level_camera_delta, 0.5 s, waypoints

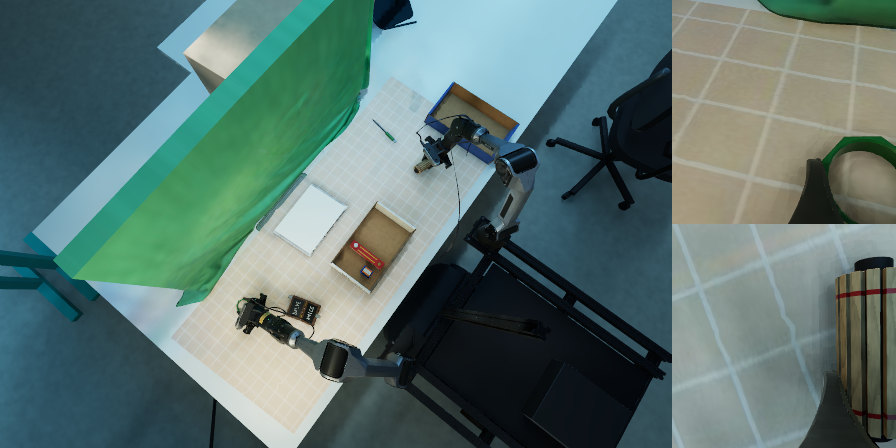R 377 1196 508, -28 94 -19, -53 2 85, 36. L -335 1204 -54, -75 57 33, 40 0 92, 46. Camera 1218, 0 98 21, 100 0 0

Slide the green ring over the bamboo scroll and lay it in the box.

R498426497518503510464 L500500500500500500455
